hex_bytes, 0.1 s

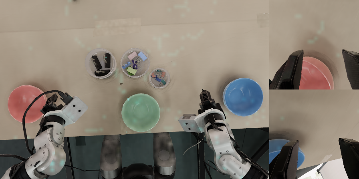R 218 610 -43, 13 87 48, -46 -38 80, 44. L -230 611 -49, -16 87 46, 50 48 -72, 44. Camera 722, -1 100 -2, 100 1 0

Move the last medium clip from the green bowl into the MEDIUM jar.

80080080080080080072F800800800800800800731
